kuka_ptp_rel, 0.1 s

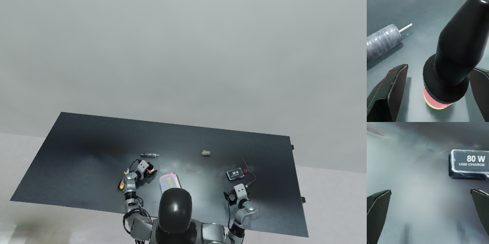R joints -7 -22 -41 -29 -15 51 81, 238 -275 107, 72 32 -62, 40 -92 -2, 82. L joints -35 30 11 35 0 8 -58, 367 184 29, 64 -60 -47, -68 -74 2, 62. Camera -98 -9 1217, 57 2 -82, 7 -100 2

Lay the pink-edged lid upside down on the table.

L: PTP_REL {A1 2.30, A2 1.09, A3 0.94, A4 -3.92, A5 -0.86, A6 1.92, A7 -1.05}
L: GRIP(61.8)
